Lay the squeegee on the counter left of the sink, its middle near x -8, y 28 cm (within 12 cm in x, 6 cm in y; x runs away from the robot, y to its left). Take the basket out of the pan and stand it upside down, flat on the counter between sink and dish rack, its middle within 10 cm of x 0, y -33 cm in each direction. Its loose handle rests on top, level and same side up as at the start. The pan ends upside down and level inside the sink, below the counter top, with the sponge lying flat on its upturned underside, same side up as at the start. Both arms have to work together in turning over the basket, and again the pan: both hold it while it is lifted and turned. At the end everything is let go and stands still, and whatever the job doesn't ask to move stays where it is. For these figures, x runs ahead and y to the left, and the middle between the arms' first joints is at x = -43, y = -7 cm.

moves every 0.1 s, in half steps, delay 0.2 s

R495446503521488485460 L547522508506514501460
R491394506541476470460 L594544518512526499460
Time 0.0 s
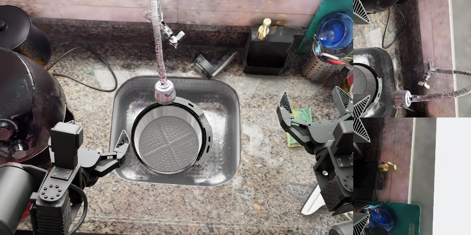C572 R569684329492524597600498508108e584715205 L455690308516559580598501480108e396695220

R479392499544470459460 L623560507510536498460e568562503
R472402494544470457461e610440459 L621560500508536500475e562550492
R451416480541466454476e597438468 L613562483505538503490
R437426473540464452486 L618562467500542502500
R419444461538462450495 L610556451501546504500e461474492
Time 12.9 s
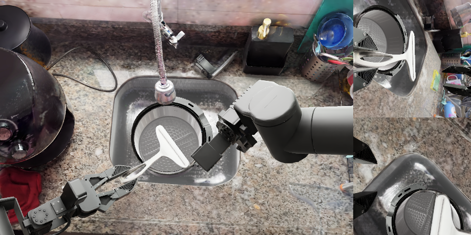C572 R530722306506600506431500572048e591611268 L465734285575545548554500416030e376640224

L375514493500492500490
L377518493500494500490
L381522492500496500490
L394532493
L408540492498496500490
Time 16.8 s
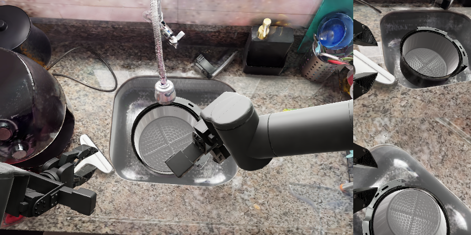C572 R517735301506600499437505577035e579621276 L442734298536580548476558422048e395603244

R481522490498502500500 L535504554512566553500
R480520492498504500500 L534500558509570549500
R479520490 L535498558504572546500
R479520490496504501500 L534494562502574545500
R481520490e494536508 L537494563499574541500
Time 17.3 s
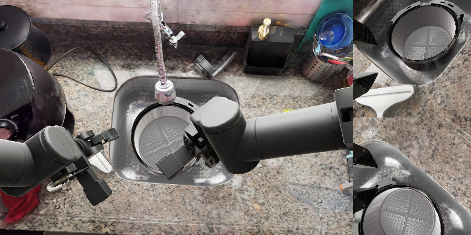C572 R512741298506600497439506579035e576629279 L452734312521591536411534468048e420596262

R482520492498504500500e495540507 L540492567496576536500e569512532
R480522486 L542492568495578532500e553524533
R481522490496502501500 L549496573497576521500
R479522490496502501500 L559504571495578513500
R479520490496504501500 L554528566507574505500e511556541
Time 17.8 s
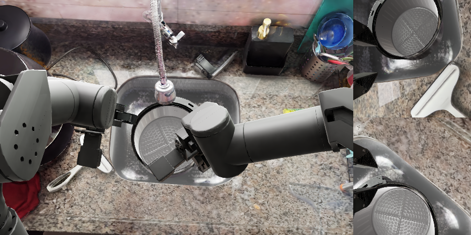C572 R508745296506600495442508581035e573635280 L461732325513597522405506529048e439597271

R479520490e493536504 L553548562520568496500e473564537
R487512495e502532502 L548580542533552482500
R494508493 L545598537546546475500
L515572501523522485500
L497534484e473530506
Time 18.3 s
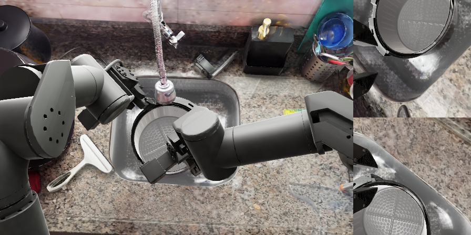C572 R504749295505600493443509581035e570641281 L475742343529591531439493579048e440610280

Le484506500
hold
hold
hold
hold
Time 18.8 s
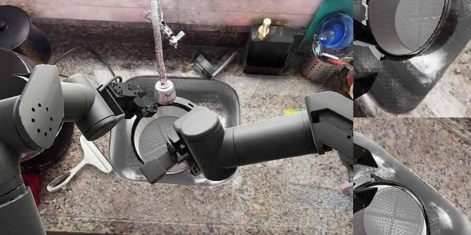C572 R504749295505600493443509582035e570642281 L476748342534588533443491582048e434618282

hold
R500530500 L496532501500500500486
R500560498500502500500 L496564501500500500486
R503576495 L496580493498500500489
R501574494 L499576494e491568514
R501566496e494558493 L499568496e488564509
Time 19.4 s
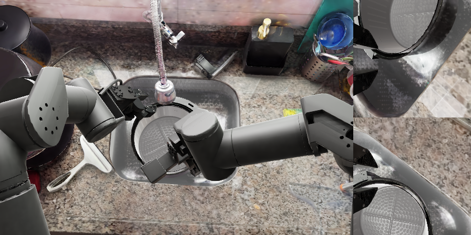C572 R504758295504600493444509582035e569647281 L475758342534588534443491582035e434626284

R501562494e498558492 L502562498
R498538490 L503536497
R499514496 L502512498
L505498503
L502498502
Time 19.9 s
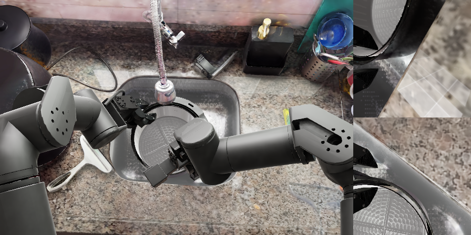C572 R505769295505600492444509582035e568657280 L475769342534588533443491582034e434637286

L502498502
hold
R500500498500500502472 L502500502500500500472
R500500498500500500472 L502500502500500500472
R502500498500500500480 L500500502500500500480
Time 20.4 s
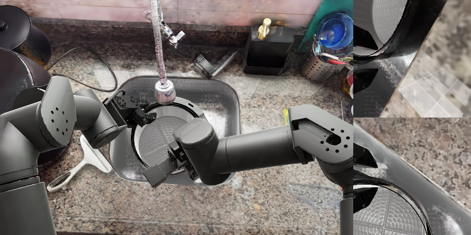C572 R504769295505600492444509582031e568657280 L475769342534588533443491582030e434637286

R503500493498500500494e506508499 L495500503500500500493e491504498
R513496503500488498494 L490494502500488500493
R525494513502476498494 L486490501500476502493
R536492523503466497490 L484490493500466502490
R543494529503462495490 L481488490500462502490
